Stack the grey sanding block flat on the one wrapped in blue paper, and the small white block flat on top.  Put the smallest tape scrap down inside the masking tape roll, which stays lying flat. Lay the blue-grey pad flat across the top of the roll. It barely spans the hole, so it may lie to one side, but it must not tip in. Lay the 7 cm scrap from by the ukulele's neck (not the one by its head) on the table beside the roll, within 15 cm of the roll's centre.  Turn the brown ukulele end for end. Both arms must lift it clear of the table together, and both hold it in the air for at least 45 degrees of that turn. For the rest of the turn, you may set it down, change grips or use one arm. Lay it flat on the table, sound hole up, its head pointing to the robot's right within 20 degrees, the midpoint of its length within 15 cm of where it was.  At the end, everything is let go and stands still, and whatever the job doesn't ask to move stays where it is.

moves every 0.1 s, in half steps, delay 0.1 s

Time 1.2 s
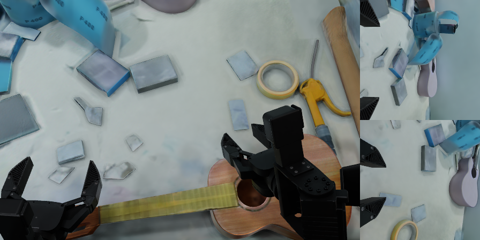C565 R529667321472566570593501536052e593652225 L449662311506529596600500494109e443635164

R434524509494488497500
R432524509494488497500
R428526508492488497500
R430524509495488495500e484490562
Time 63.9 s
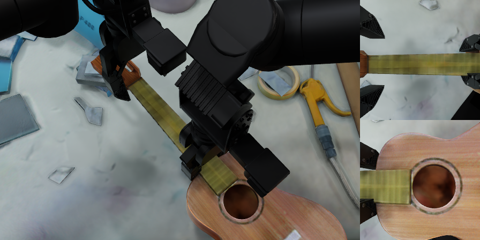C565 R513669304502600498423500436044e580566296 L485654338509599489422500437080e425570283

L498488502
L498486502
L498486502
Re508510501 L498492500
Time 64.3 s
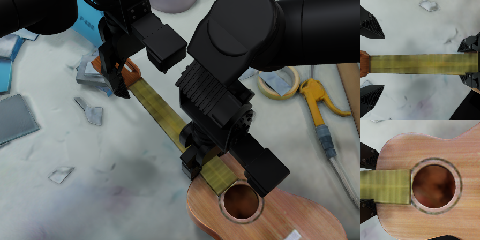C565 R513669304502600498423500436044e580566296 L485652338509599489422500437080e425569283

Re508510501 L498496502
hold
hold
hold
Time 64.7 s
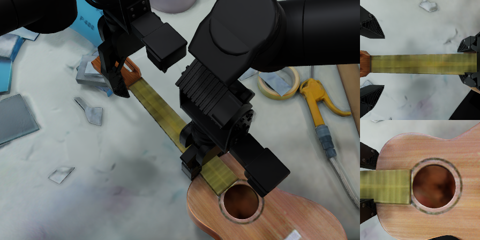C565 R513669304502600498423500436044e581567296 L485652338509599489422500437080e424569282

hold
R502500500498506500490 L486492496
R500500500498512500490 L473484490
R499500504498520500490 L456474482
R502502502498524498490 L445468476
R504502503498520498490 L448470479500498500500
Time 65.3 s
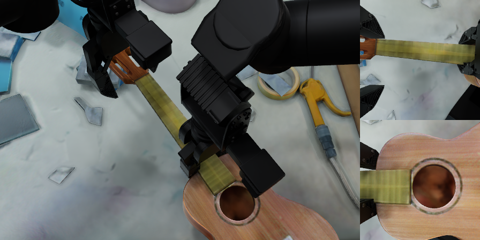C565 R512668304502600496417499445044e582568296 L479648336509599489423500437080e419567279

R502500502496526497490 L453476475500488498500
R500500502496534497490 L452478469500480498500
R500500502496536499490e525512497 L458484470501472496500
R502500498496536499490e527514496 L472490470501466494500e450506455
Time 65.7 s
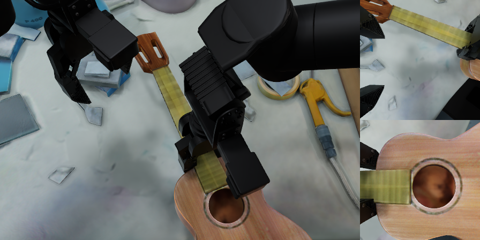C565 R512668305502600494407500464044e584568295 L469643331512599490430501429080e409565271

R499502496496538499490 L476496469499464494500e454512455
R497500494498538500490 L480496469499464494500
R497500494498538500490 L480496471499464494500
R499500492498536500490 L478492471501464494500
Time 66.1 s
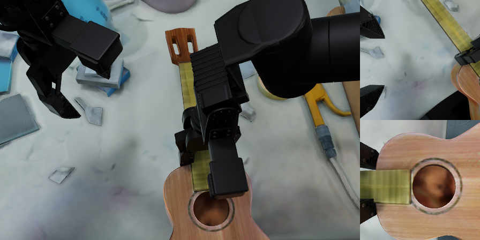C565 R512669305500600492400499491044e588569295 L464642325518598494452503413080e400566262

R499500492500536500490 L476494470501462494500
R497498490500536500490 L478494471501464494500
R496496487500536502490 L478494471501464494500
R496496487500536502490 L477494473501464494500
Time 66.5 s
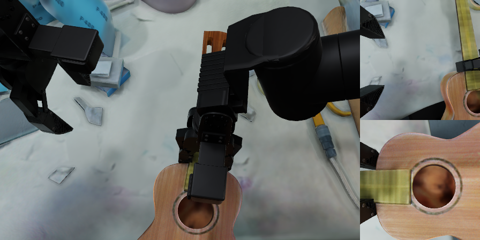C565 R511669304498600492402500518044e591569294 L459641320524597499477505403080e393566253

R496498485500536500490 L477494473499464494500
R494498483500536500490e508516499 L477494473499464494500
R494498481500536500490e506520501 L477492473501462494500e479522461
R493500477498538502490 L477492473501462494500e481524461
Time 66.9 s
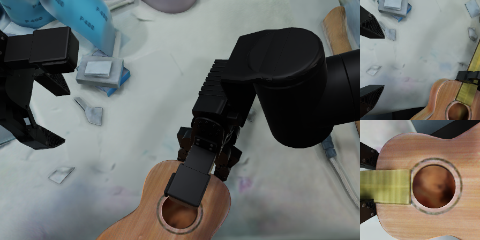C565 R511669302496600493411500545044e593570293 L454640314527596506505505400080e389569245

R491500477500536502490 L480496471501464494500
R493498477500536502490 L477496473501464494500
R491500475498534500490 L477494473501464494500
R489504474498534500490 L475494474501464494500
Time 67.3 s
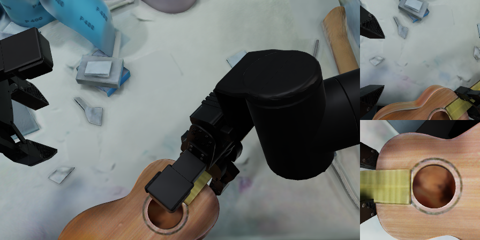C565 R510669298494600494427500568044e592574294 L449638309529595514532504405080e386572237

R487510474500536502490 L475494474499464494500
R488516472500536502490 L473494474499462494500
R488520468498534502490 L475494476501464494500
R486522466498534502490 L475494478501466494500
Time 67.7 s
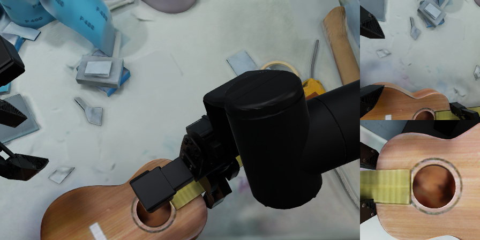C565 R510671295493600497448499586044e588583295 L445637303529593521556501417080e384574231

R486524466497536504490 L480496485501474496500
R485524464497536504490 L485496492500482498500
R485518474500540502490 L492498497500492500500
R487518478500544500490 L494500499
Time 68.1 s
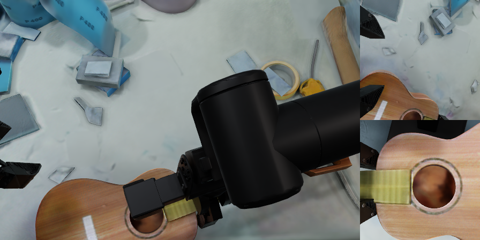C565 R508677289491600497469500595044e583594295 L442637300528593526568500427080e383575226

R487524474500546500490e477500503
R488528470498548500490
R496536483500536498490
R504538499500520498490e496488503
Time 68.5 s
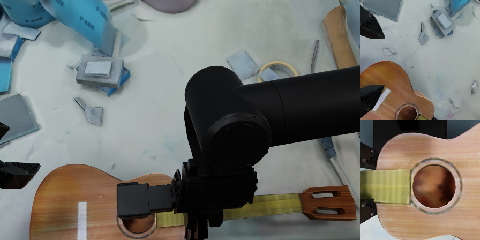C565 R506681284490599500494500600044e579594296 L442637300527593526569500427080e383575226

R501532494498508500490e497486504
R502516498
R500514498
R498514498
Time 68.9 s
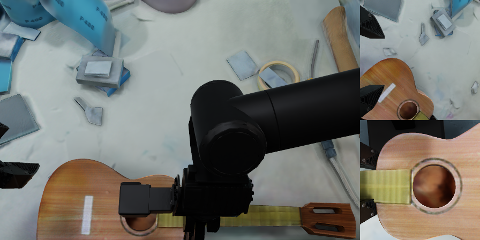C565 R506686284491600500501500600044e579593296 L442637300527593526569500427080e383575226

R499516496e494494501
R499514496e494490503
R500510500
R498506498
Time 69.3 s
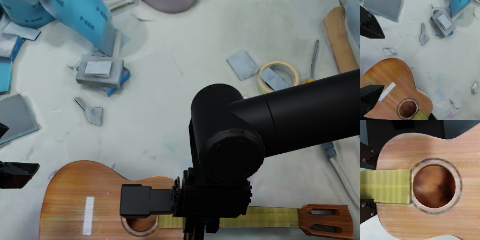C565 R506689284490600500501500600044e578593296 L441637300527593526569500427080e383575226

R499508496
R499510496
R499506496
R496502497
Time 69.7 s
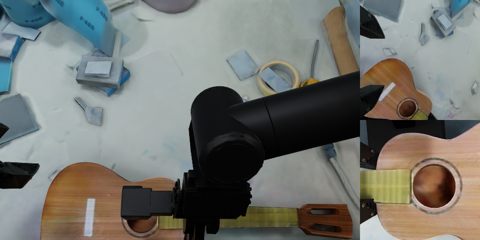C565 R507690284491600500501500600044e578594296 L441637300527593526569500427080e383575226

hold
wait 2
R498500498500500500526
R498500500500500500526
R500502500500500500523
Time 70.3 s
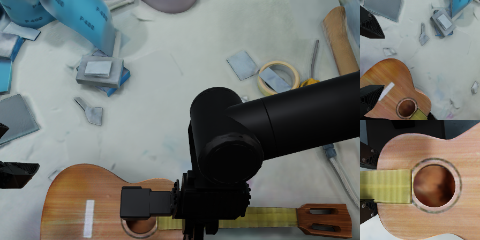C565 R506691283490600500501500600052e578594296 L441637300527593526569500427080e383575226

R502502500500500500510
hold
hold
hold
